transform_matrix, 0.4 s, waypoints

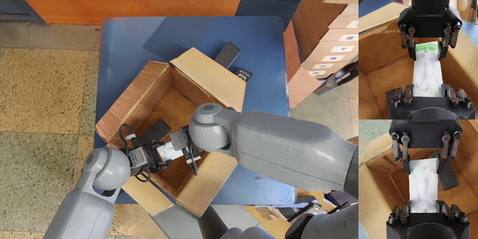R 388 -154 346, 6 16 -99, 94 -34 0, 50. L 409 -98 346, -17 -47 -86, -94 33 0, 53. Camera 357 -101 1138, 13 -12 -98, -68 -74 0
right matrix: 0.331 0.942 0.059 0.388 0.928 -0.336 0.162 -0.154 0.172 0.001 -0.985 0.346; gripper: 0.050
left matrix: -0.288 -0.942 -0.171 0.409 -0.814 0.335 -0.474 -0.098 0.504 0.003 -0.864 0.346; gripper: 0.053

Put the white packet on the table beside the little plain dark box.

right matrix: 0.330 0.942 0.060 0.388 0.928 -0.336 0.163 -0.154 0.173 0.002 -0.985 0.346; gripper: 0.015
left gripper: 0.012
